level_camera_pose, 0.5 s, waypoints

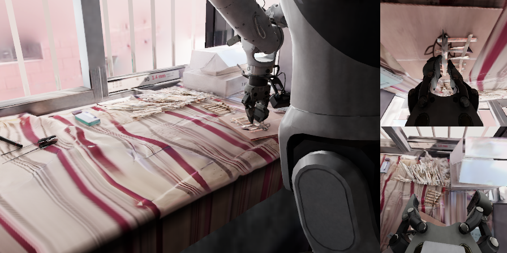R 168 173 1128, -63 56 54, 66 3 75, 121. L 205 371 909, 0 100 0, -91 0 -42, 12. Camera 397, 0 40 92, 100 -1 0
R542543532437556554566503575121 L551593477500600500409500458012

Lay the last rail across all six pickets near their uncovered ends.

L551590477500600500409500458011
